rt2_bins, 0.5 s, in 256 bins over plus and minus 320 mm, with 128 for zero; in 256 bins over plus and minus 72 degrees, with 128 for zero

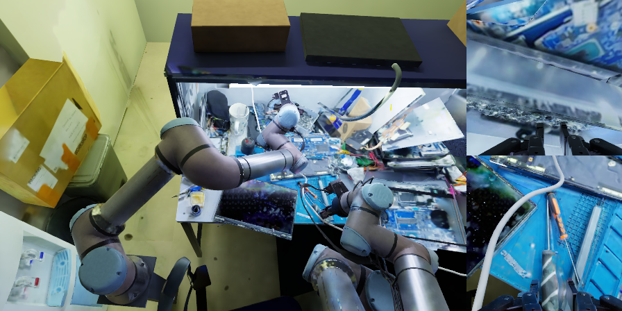R 285 -314 65, 21 12 -97, 51 -86 0, 35. L 786 -185 94, 78 -15 -61, 19 98 0, 21. Camera -85 32 992, 54 3 -84, 8 -100 2

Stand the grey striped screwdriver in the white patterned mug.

0 128 128 128 128 128 128 154 117 130 141 128 128 128 32
